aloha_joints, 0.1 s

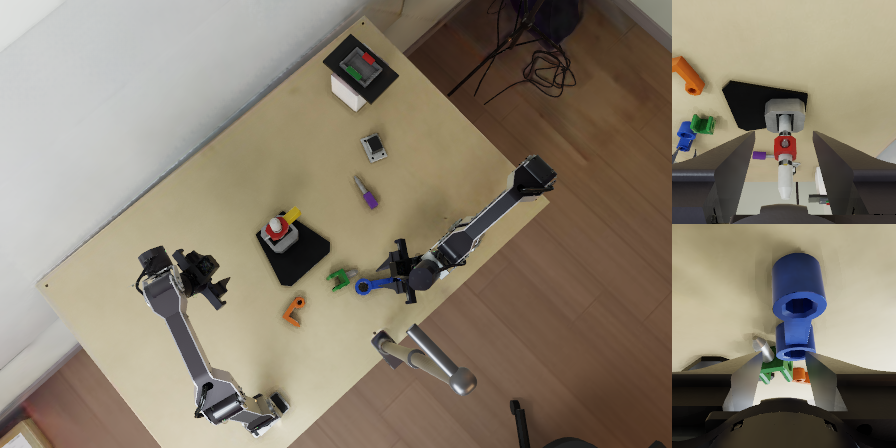R joints 91 51 16 -13 21 26, 63 -107 55, 36 62 -70, -84 54 5, 38. L joints -11 104 96 -76 29 77, 333 189 180, 0 -50 -87, 100 -1 0, 54. Camera 44 72 1495, 14 -13 -98, -66 -75 0
[-0.199, 1.814, 1.681, -1.322, 0.508, 1.342, 0.61, 1.595, 0.897, 0.277, -0.220, 0.375, 0.459, 0.43]

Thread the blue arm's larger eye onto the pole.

[-0.199, 1.814, 1.681, -1.322, 0.508, 1.342, 0.62, 1.641, 0.911, 0.292, -0.256, 0.407, 0.454, 0.44]
